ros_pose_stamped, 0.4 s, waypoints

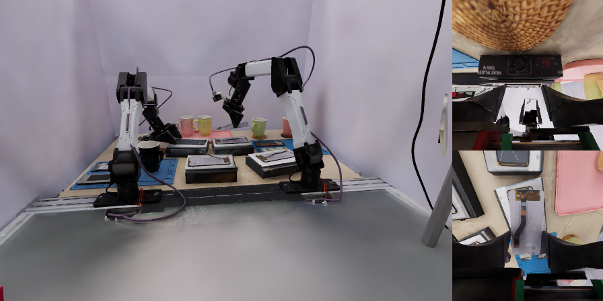R 400 -98 145, 10 40 -91, 99 -15 4, 72. L 420 187 61, -10 -50 -86, 98 -19 -1, 85. Camera -662 72 419, 93 -11 -36, -12 -99 0
right_pose: {position: {x: 0.3996, y: -0.0980, z: 0.1454}, orientation: {x: -0.739, y: -0.639, z: -0.172, w: 0.124}}
right_gripper: {position: 0.0722}
left_pose: {position: {x: 0.4198, y: 0.1869, z: 0.0609}, orientation: {x: 0.742, y: 0.616, z: -0.208, w: 0.166}}
left_gripper: {position: 0.0849}

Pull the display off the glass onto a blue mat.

right_pose: {position: {x: 0.3715, y: -0.2341, z: 0.1585}, orientation: {x: -0.712, y: -0.682, z: -0.122, w: 0.119}}
right_gripper: {position: 0.0620}
left_pose: {position: {x: 0.4208, y: 0.1860, z: 0.0966}, orientation: {x: 0.737, y: 0.616, z: -0.215, w: 0.176}}
left_gripper: {position: 0.0858}
